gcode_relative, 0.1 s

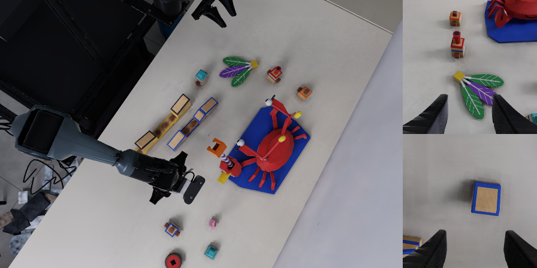R 350 -201 82, -3 0 -100, 2 -100 0, 50. L 233 279 204, 77 -7 -64, -11 -99 -1, 43. Camera 453 -195 964, -12 18 -98, 84 55 0

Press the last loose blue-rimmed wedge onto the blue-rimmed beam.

T1 G91 G1 X2.1 Y-0.8 Z-2.5 A-0.1 B0.1 C-0.8 S51.4
T2 G91 G1 X0.0 Y0.0 Z0.0 A0.0 B0.0 C0.0 S43.7
